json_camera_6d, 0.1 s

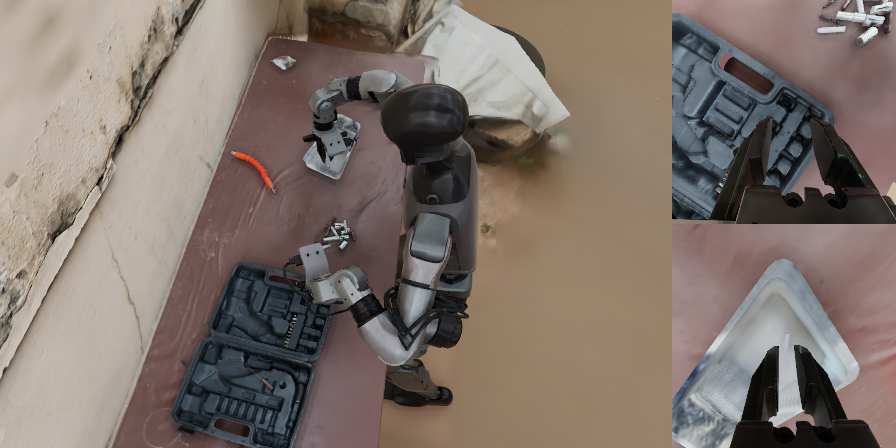R -25 -177 1435, 6 70 71, -93 30 -22, 13. L -46 138 1178, -16 9 98, 96 -23 17, 35. Camera 1119, 1 -56 -83
{"right": {"position": [-0.025, -0.177, 1.435], "rotation": [0.365, 0.652, -0.665, -0.929, 0.300, -0.217], "gripper": 0.013}, "left": {"position": [-0.046, 0.138, 1.178], "rotation": [-0.241, -0.969, 0.048, 0.957, -0.229, 0.175], "gripper": 0.035}}

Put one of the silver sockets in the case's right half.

{"right": {"position": [-0.021, -0.194, 1.422], "rotation": [0.355, 0.660, -0.662, -0.932, 0.304, -0.197], "gripper": 0.012}, "left": {"position": [-0.028, 0.115, 1.202], "rotation": [-0.143, -0.988, 0.061, 0.987, -0.137, 0.088], "gripper": 0.036}}
